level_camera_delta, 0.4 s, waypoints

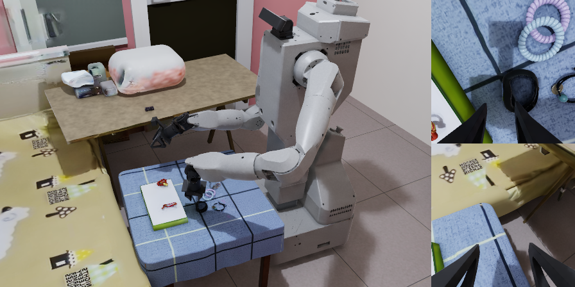R -303 1158 1701, -78 62 7, 8 0 100, 58. L -93 1267 1413, 0 98 18, 99 2 -10, 32. Camera 1322, 0 56 83, 100 0 0

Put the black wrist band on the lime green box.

R500500501500500500501 L504503498499499499501
